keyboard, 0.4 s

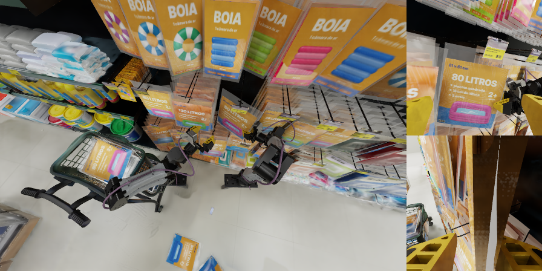R 269 726 385, -73 21 65, 67 2 74, 35. L 7 579 290, 67 -21 71, 66 -25 -71, 94. Camera 1731, -1 90 43, 100 1 0

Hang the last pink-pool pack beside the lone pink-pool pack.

R> d25 f7 s31 k9 l11 L> a99 f13 w47 k15 q18 l15
